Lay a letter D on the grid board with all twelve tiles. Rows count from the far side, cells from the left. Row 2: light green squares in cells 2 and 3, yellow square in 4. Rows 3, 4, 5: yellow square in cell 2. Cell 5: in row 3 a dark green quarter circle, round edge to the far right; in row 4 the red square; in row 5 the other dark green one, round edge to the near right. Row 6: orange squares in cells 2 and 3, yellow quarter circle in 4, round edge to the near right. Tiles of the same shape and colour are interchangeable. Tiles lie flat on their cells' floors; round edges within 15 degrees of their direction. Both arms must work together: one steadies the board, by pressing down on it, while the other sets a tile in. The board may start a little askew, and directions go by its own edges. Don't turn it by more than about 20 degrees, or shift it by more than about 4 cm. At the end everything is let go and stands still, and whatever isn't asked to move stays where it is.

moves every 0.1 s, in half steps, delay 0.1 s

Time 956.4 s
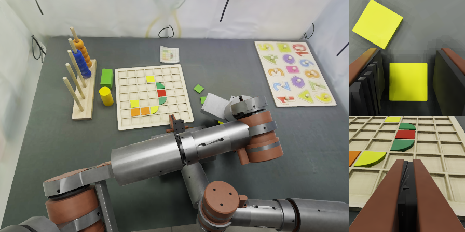C562 R506636316478537590597499524000e598595252 L546640320519590539590500457031e464589260

L500504500e506508489
L501504498
L500504500
hold
hold
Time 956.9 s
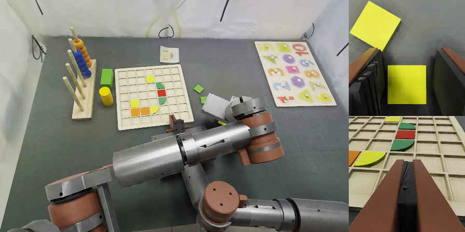C562 R506636316478537590597499524000e598595252 L547640320519590539590500456031e464590259

hold
L500498500
L499496497
hold
L500500500500500500489
L499500502500500500489
hold
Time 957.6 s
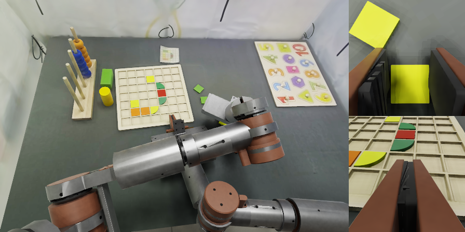C562 R506636316478537590597499524000e598595252 L547640320519590539590500456025e465589259

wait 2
L500454500500500500506
L500410500
L503440503
L501484503
hold
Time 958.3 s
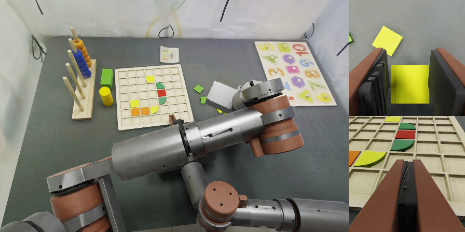C562 R506636316478537590597499524000e598595252 L547628320519590539590500457025e463588261

hold
L462510517498490499500e478510501
L363532554496464499500e423534501
L250544585496438499500e366552496
L185536590497426501500e335550487
L197518569503430503500e346534481
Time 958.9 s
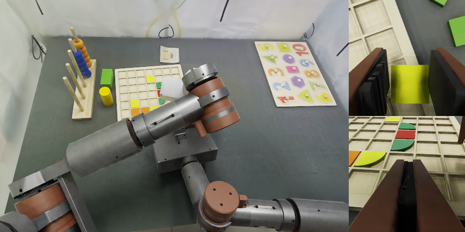C562 R506636316478537590597499524000e598595252 L501635335503591541600499496025e446594260

L293502536505454504500e396518483
L411500512501482503500e456506491
L486500504
hold
hold
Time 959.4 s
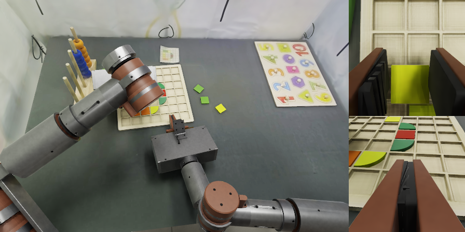C562 R506636316478537590597499524000e598595252 L474636340493590543599500517025e428598258

hold
L501502498
L503504499
L504504499
L504504499
L503504499
L503504499
L504502499
L504502499
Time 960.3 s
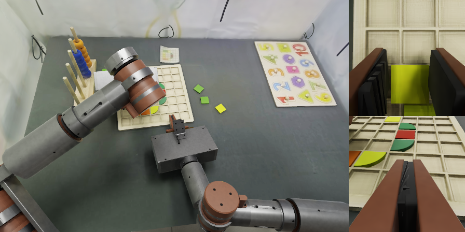C562 R506636316478537590597499524000e598595252 L475636340493590543599500517025e428598258

L503504499
L503504499
L503504499
L503502499
hold
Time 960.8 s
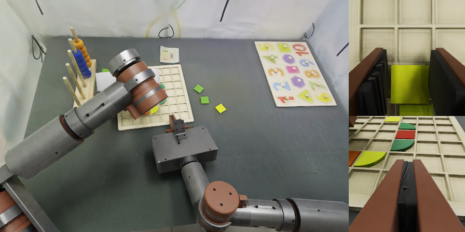C562 R506636316478537590597499524000e598595252 L476637339493590543599500517025e429598258

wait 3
L502502501
L502504501
L503504499
L503504499
L504504501
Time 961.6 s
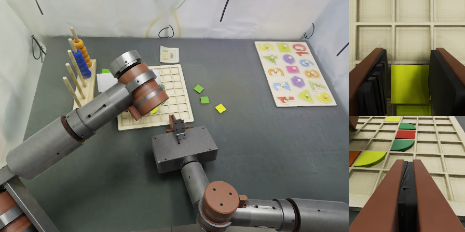C562 R506636316478537590597499524000e598595252 L477638339493590543599500517025e429598257

L502504501
hold
hold
hold
hold
L502500501
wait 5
L500502500500500500514
L500502500500500500506
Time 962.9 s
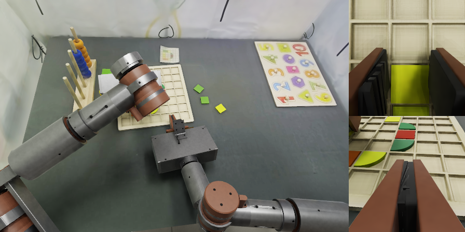C562 R506636316478537590597499524000e598595252 L477639339493590543599500517034e430599257

hold
hold
hold
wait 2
L500464500
L500430500
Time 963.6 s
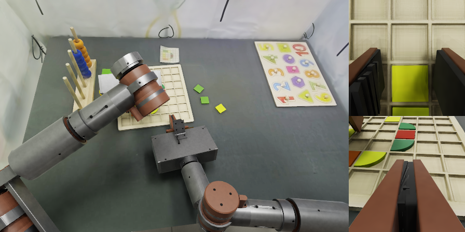C562 R506636316478537590597499524000e598595252 L477637338492591542599501517031e430598258

L501454503
L501488503
hold
hold
L511502499500504500500e504500501
L540508501497518501500e515494505
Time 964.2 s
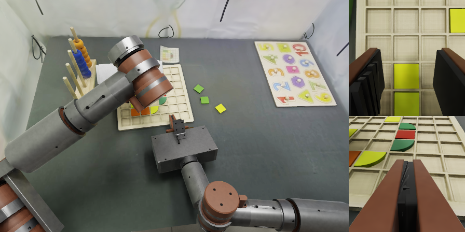C562 R506636316478537590597499524000e598595252 L478630339493590543599500516031e432595261

L576514501496536501500e525488513
L606516499494548500500e536482519
L627514493494558500500e547476523
L641512490496564501500e554470523
L648508483498566499500e555466523
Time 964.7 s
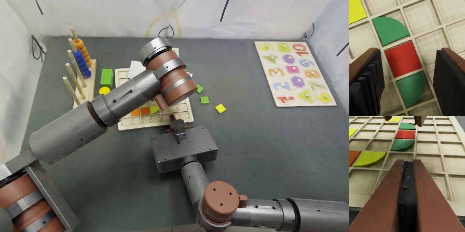C562 R506636316478537590597499524000e598595252 L508635338513592536594500467031e441591264

L644504476501566498500e554466521
L629500475503560497500e551466518
L614498476503552497500e546468514
L596494478504544495500e541470510
L569492484506532496500e529478508
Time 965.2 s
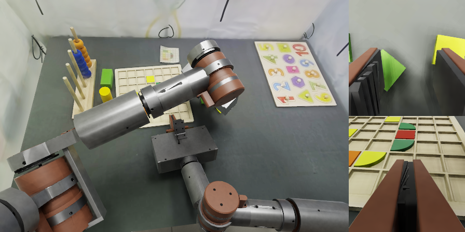C562 R506636316478537590597499524000e598595252 L542635331534591526563498422031e453583269

L537496490503518499500e518486504
L512498496e508494501
hold
hold
hold
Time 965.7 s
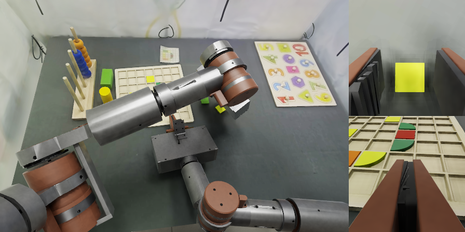C562 R506636316478537590597499524000e598595252 L547635330536590524557499418031e457581270

hold
L500508500e501504498
L502524501e502508494
L501528498e502508494
L499514497e499504497
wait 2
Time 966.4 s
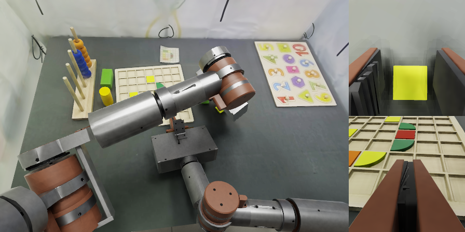C562 R506636316478537590597499524000e598595252 L547638330536590524557499418031e457581269

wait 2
L500502500
L500504500
L500504500
L501504498
L499504497
L498506499
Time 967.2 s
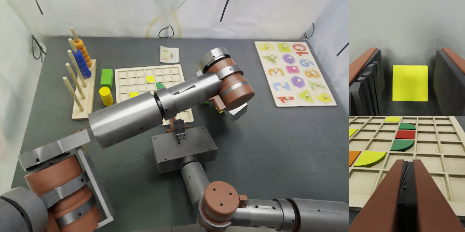C562 R506636316478537590597499524000e598595252 L547639330536590524557499418031e457582269

L500506500
L500504500
L498504499
L498504499
L500504500
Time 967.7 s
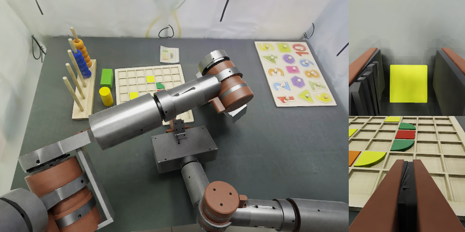C562 R506636316478537590597499524000e598595252 L547640330536590524557499418031e457582268

L500504500
L500504500
L500504500
L500500500
hold
L501500498
L499498497
hold
L500500500500500500489
L500500500500500500489
